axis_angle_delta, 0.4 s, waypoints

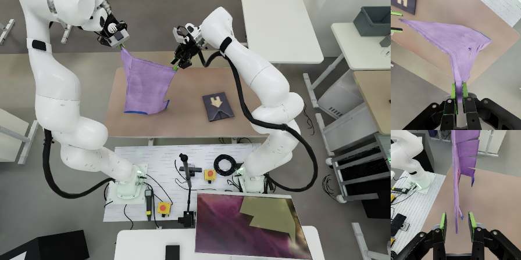R 460 67 415, -24 73 -64, 95 31 -1, 41. L 430 283 572, 17 -5 -98, -63 76 -14, 12. Camera -240 -25 1150, 41 -1 -91, -3 -100 0

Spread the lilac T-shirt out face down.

right position: -0.1 0.6 -0.6; rotation: -0.40 -0.83 -0.39 0.3; gripper: 0.2
left position: 0.0 0.0 0.0; rotation: 0.32 0.95 -0.01 0.3; gripper: 0.0
